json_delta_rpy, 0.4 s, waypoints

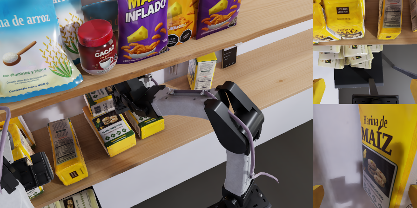R 475 -38 191, 87 8 -49, -49 1 -87, 94. L 190 272 328, 47 -1 -88, 1 -100 2, 94. Camera -175 119 915, 56 -27 -78, -43 -90 0

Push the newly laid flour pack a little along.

{"right": {"position": {"x": -39.1, "y": -24.3, "z": -27.2}, "rotation": {"roll": -6.7, "pitch": 3.8, "yaw": -0.8}}}
